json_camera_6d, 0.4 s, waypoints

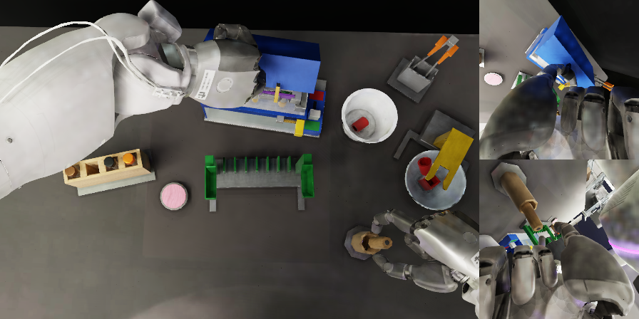R 223 134 720, -66 12 74, -1 99 -17, 31, tips -54 -66 200, -50 -105 199, -29 -70 100, -9 -76 95, 9 -85 85. L -2 -140 685, 17 -44 88, 98 10 -15, 18, tips -44 83 192, -42 109 192, -23 78 97, -4 79 90, 17 85 83. Camera 866, -1 -16 -99
{"right": {"position": [0.223, 0.134, 0.720], "rotation": [0.750, 0.118, 0.651, -0.006, 0.985, -0.172], "gripper": 0.031, "thumb": [-0.054, -0.066, 0.200], "index": [-0.050, -0.105, 0.199], "middle": [-0.029, -0.070, 0.100], "ring": [-0.009, -0.076, 0.095], "little": [0.009, -0.085, 0.085]}, "left": {"position": [-0.002, -0.140, 0.685], "rotation": [0.019, -0.891, -0.453, 0.985, 0.095, -0.147], "gripper": 0.018, "thumb": [-0.044, 0.083, 0.192], "index": [-0.042, 0.109, 0.192], "middle": [-0.023, 0.078, 0.097], "ring": [-0.004, 0.079, 0.090], "little": [0.017, 0.085, 0.083]}}

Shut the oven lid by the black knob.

{"right": {"position": [0.223, 0.134, 0.720], "rotation": [0.751, 0.117, 0.650, -0.005, 0.985, -0.171], "gripper": 0.034, "thumb": [-0.054, -0.067, 0.200], "index": [-0.050, -0.105, 0.199], "middle": [-0.029, -0.070, 0.100], "ring": [-0.009, -0.076, 0.095], "little": [0.008, -0.085, 0.085]}, "left": {"position": [-0.006, -0.107, 0.699], "rotation": [0.021, -0.906, -0.422, 0.985, 0.091, -0.148], "gripper": 0.011, "thumb": [-0.044, 0.082, 0.192], "index": [-0.042, 0.109, 0.192], "middle": [-0.023, 0.078, 0.097], "ring": [-0.004, 0.079, 0.091], "little": [0.017, 0.085, 0.083]}}
